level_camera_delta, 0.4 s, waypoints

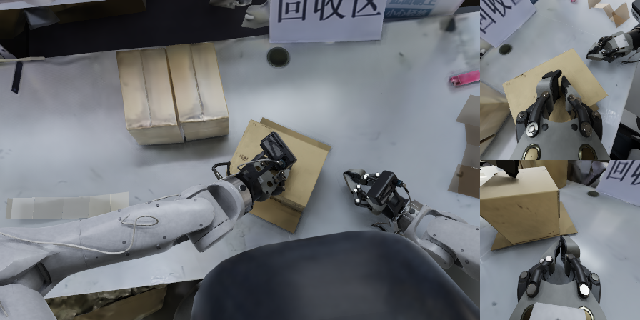R 251 915 176, -75 24 61, 63 0 77, 0. L 101 830 184, 69 51 52, 60 1 -80, 0. Camera 969, 0 97 23, 100 0 0

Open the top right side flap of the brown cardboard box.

R496502477499500500500 L505509499501501500500
